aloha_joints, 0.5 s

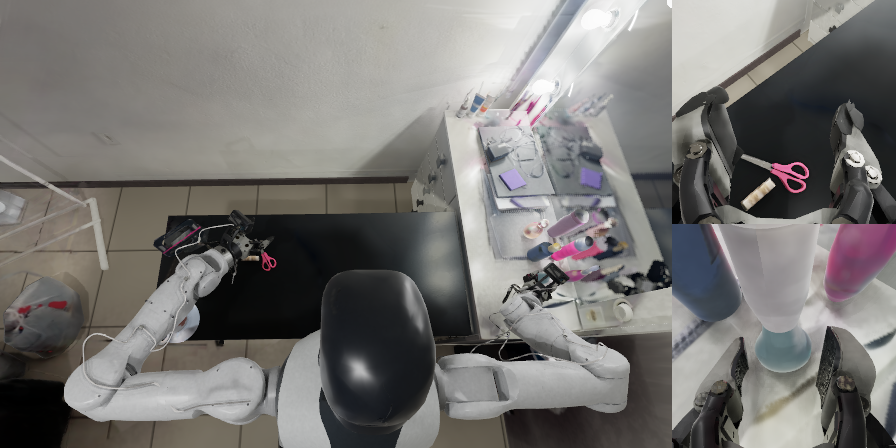R joints -90 6 39 -96 50 24 -45, 309 -698 56, 57 -69 -45, -77 -64 0, 55. L joints 5 1 9 -118 14 -11 -7, 441 270 232, 68 -57 -47, -64 -77 0, 70. Camera 67 42 1259, 36 -1 -93, -2 -100 0
[0.088, 0.023, 0.156, -2.064, 0.249, -0.198, -0.117, 0.58, -1.566, 0.098, 0.683, -1.671, 0.878, 0.419, -0.782, 0.45]

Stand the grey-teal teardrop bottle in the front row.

[0.088, 0.023, 0.156, -2.064, 0.249, -0.198, -0.117, 0.59, -1.572, 0.267, 0.615, -1.903, 0.977, 0.427, -0.902, 0.47]
